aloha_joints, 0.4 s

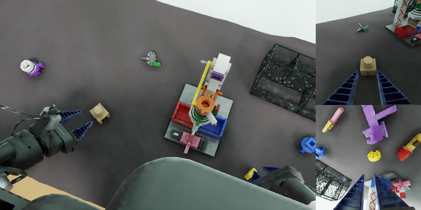R joints 1 -40 22 -137 -22 81 84, 297 -187 92, 38 10 -92, -70 69 -21, 22. L joints 28 61 -25 -103 33 -21 86, 272 298 67, 81 -41 -42, -45 -89 0, 41. Camera 114 21 892, 30 12 -95, 36 -93 0
[0.489, 1.067, -0.441, -1.804, 0.578, -0.368, 1.499, 0.40, 0.011, -0.701, 0.379, -2.386, -0.391, 1.415, 1.466, 0.22]

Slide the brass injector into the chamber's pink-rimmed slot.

[0.482, 1.062, -0.445, -1.801, 0.577, -0.364, 1.499, 0.39, 0.185, -0.624, 0.121, -2.324, -0.433, 1.394, 1.729, 0.22]
